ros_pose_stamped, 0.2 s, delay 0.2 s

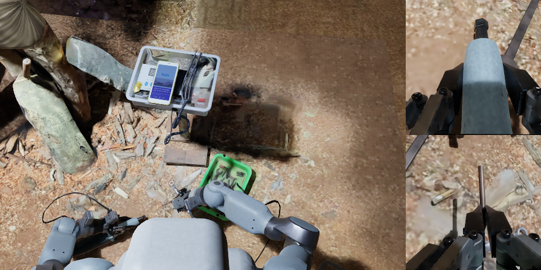R 361 116 76, 9 64 -76, 86 34 38, 5. L 275 298 20, 22 -75 -62, -85 -46 26, 38. Camera 5 -46 1545, 42 2 -91, 2 -100 -1
right_pose: {position: {x: 0.3613, y: 0.1162, z: 0.0757}, orientation: {x: -0.479, y: -0.808, z: -0.316, w: 0.134}}
right_gripper: {position: 0.0051}
left_pose: {position: {x: 0.2748, y: 0.2979, z: 0.0200}, orientation: {x: 0.800, y: -0.413, z: 0.300, w: 0.315}}
left_gripper: {position: 0.0384}

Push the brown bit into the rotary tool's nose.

right_pose: {position: {x: 0.3463, y: 0.1546, z: 0.0477}, orientation: {x: -0.437, y: -0.830, z: -0.321, w: 0.131}}
right_gripper: {position: 0.0000}
left_pose: {position: {x: 0.2746, y: 0.2979, z: 0.0200}, orientation: {x: 0.800, y: -0.413, z: 0.300, w: 0.315}}
left_gripper: {position: 0.0198}
